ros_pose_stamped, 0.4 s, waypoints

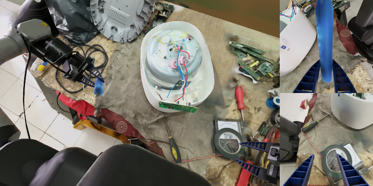R 268 -319 148, 5 69 -72, 100 -8 0, 54. L 319 266 110, -12 -84 -53, -84 37 -40, 28. Camera 134 4 769, 30 13 -95, 39 -92 0
right_pose: {position: {x: 0.2678, y: -0.3190, z: 0.1476}, orientation: {x: -0.683, y: -0.629, z: -0.271, w: 0.254}}
right_gripper: {position: 0.0538}
left_pose: {position: {x: 0.3187, y: 0.2663, z: 0.1095}, orientation: {x: 0.398, y: -0.780, z: 0.396, w: 0.277}}
left_gripper: {position: 0.0278}

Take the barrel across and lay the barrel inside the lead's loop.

right_pose: {position: {x: 0.3072, y: -0.4097, z: 0.1338}, orientation: {x: -0.703, y: -0.643, z: -0.224, w: 0.205}}
right_gripper: {position: 0.0555}
left_pose: {position: {x: 0.3542, y: 0.3429, z: 0.1007}, orientation: {x: 0.341, y: -0.894, z: 0.239, w: 0.165}}
left_gripper: {position: 0.0000}
